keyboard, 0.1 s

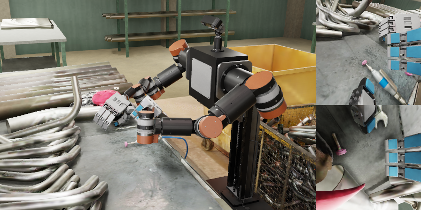R -262 804 1862, -42 86 28, 78 19 59, 39, tips -99 -62 138, -100 -113 136, -75 -131 134, -50 -147 131. L -75 711 1632, -66 75 1, -24 -22 94, 51, tips -103 62 138, -106 127 140, -78 140 137, -49 153 132. Camera 823, 0 34 94, 100 0 0

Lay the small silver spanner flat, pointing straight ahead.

R> s3 L> z3
